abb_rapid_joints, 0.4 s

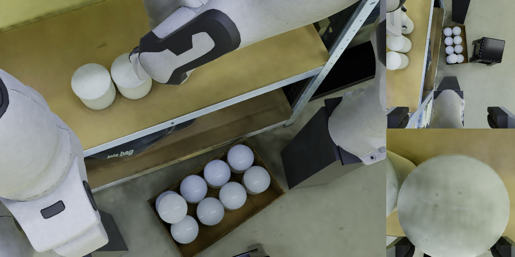R joints 24 19 -47 -140 36 142 61, 261 -16 590, -17 -1 -99, 17 -99 -1, 75. L joints -2 -75 -3 -158 -1 83 43, 8 211 905, 2 1 -100, -99 -13 -2, 78. Camera -130 93 1409, 28 -10 -95, -34 -94 0
T_ROB_R: MoveAbsJ [24.3,18.7,-47.4,-140.4,35.6,141.6,61.5], vmax, fine, tool0;
T_ROB_R: g_MoveTo 75.3;
T_ROB_L: MoveAbsJ [-2.4,-74.9,-2.9,-158.1,-1.5,82.6,42.9], vmax, fine, tool0;
T_ROB_L: g_MoveTo 77.7;

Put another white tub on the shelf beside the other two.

T_ROB_R: MoveAbsJ [22.9,21.3,-45.1,-139.1,38.5,142.1,60.1], vmax, fine, tool0;
T_ROB_R: g_MoveTo 60.2;
T_ROB_L: g_MoveTo 78.0;
